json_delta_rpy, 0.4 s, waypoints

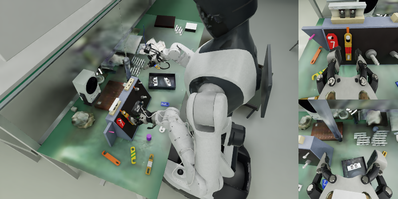R 463 -228 207, 81 16 -56, 17 -98 -3, 120. L 356 189 164, 92 7 -39, 8 -100 0, 41. Camera 48 628 995, 26 -56 -79, -91 -41 0

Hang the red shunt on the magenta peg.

{"left": {"position": {"x": 30.0, "y": 3.1, "z": -17.0}, "rotation": {"roll": 0.3, "pitch": -0.1, "yaw": -0.4}}}
